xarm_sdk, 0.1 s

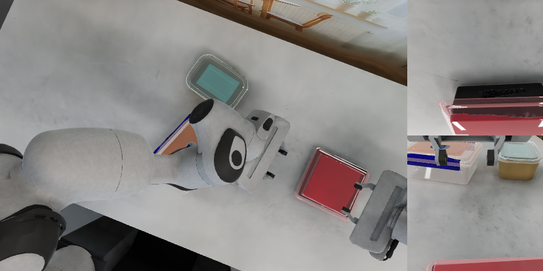R 508 -394 141, 8 79 -60, 100 -9 2, 57. L 515 -183 132, -8 -79 -61, 99 -11 1, 58. Camera 438 -14 973, 8 4 -100, 40 -92 0
right.set_servo_cartesian([507.8, -393.7, 141.1, 178.3, -52.8, 86.1])
right.set_gripper_position(625)
left.set_servo_cartesian([514.9, -183.5, 131.6, 179.5, 52.6, 83.3])
left.set_gripper_position(636)

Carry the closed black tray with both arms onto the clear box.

right.set_servo_cartesian([518.2, -441.5, 125.6, 180.2, -52.7, 87.1])
right.set_gripper_position(704)
left.set_servo_cartesian([532.9, -221.1, 122.7, 179.8, 53.2, 86.1])
left.set_gripper_position(707)
